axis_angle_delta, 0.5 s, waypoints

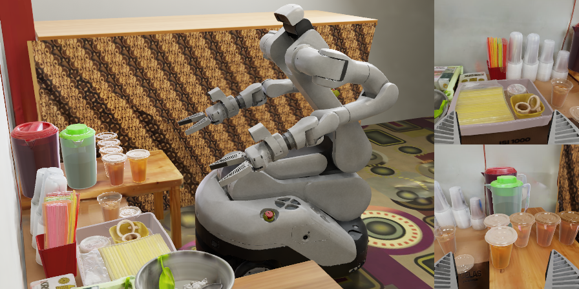R 337 -250 268, 93 3 -35, 2 -100 -2, 119. L 332 246 266, 93 -3 -37, -3 -100 1, 119. Base. Camera 723 1670 908, -25 -91 -34, -96 26 0

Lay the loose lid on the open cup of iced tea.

right position: 2.4 2.7 -3.0; rotation: -0.07 0.97 0.23 3.0; gripper: 10.3
left position: 3.1 -2.1 -2.1; rotation: 0.03 0.05 -1.00 5.7; gripper: 10.2
base: 0.0 0.0 0.0
